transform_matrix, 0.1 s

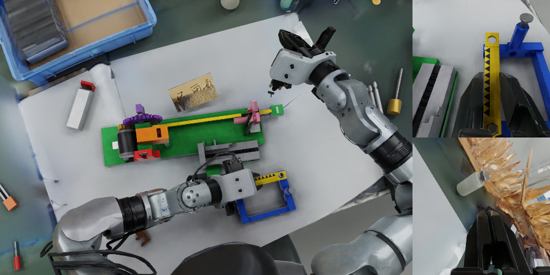R 407 -225 169, 90 23 -36, 43 -49 76, 0. L 170 -109 36, -5 -86 -51, -100 6 -1, 17. Camera 155 4 824, 17 -5 -98, -30 -95 0
right matrix: -0.002 0.428 0.904 0.407 0.842 -0.486 0.233 -0.225 0.539 0.762 -0.360 0.169; gripper: 0.000
left matrix: -0.041 -0.998 -0.051 0.170 -0.510 0.064 -0.858 -0.109 0.859 -0.009 -0.512 0.036; gripper: 0.017

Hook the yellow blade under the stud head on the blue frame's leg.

right matrix: -0.002 0.428 0.904 0.407 0.843 -0.486 0.232 -0.225 0.538 0.762 -0.360 0.169
left matrix: -0.037 -0.998 -0.045 0.171 -0.562 0.058 -0.825 -0.114 0.826 -0.005 -0.563 0.036; gripper: 0.000
